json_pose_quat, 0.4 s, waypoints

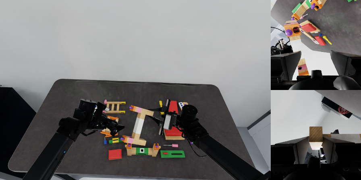R 322 -23 283, 34 93 -13, -82 22 -53, 24. L 260 125 268, 32 -70 -64, 59 67 -44, 64. Camera -55 41 886, 66 1 -75, 4 -100 2
{"right": {"position": [0.322, -0.023, 0.283], "rotation": [0.624, -0.586, 0.471, 0.213], "gripper": 0.024}, "left": {"position": [0.260, 0.125, 0.268], "rotation": [0.274, 0.237, 0.873, -0.327], "gripper": 0.064}}

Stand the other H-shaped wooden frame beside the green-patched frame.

{"right": {"position": [0.323, -0.023, 0.288], "rotation": [0.629, -0.585, 0.466, 0.212], "gripper": 0.000}, "left": {"position": [0.260, 0.090, 0.282], "rotation": [0.174, 0.274, 0.864, -0.384], "gripper": 0.048}}
